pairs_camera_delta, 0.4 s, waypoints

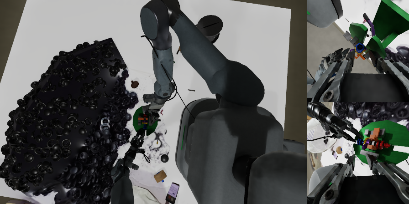R -13 128 967, -21 69 69, -25 -72 64, 34. L -72 192 1000, 40 -80 45, -68 7 73, 40. Camera 1187, 0 -12 -99

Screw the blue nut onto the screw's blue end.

R: position x=+0 y=+0 z=+0 rotation rx=+0.0 ry=+0.0 rz=+0.0 grip=+1 | L: position x=+8 y=-1 z=-8 rotation rx=-1.4 ry=-16.0 rz=+3.4 grip=+1
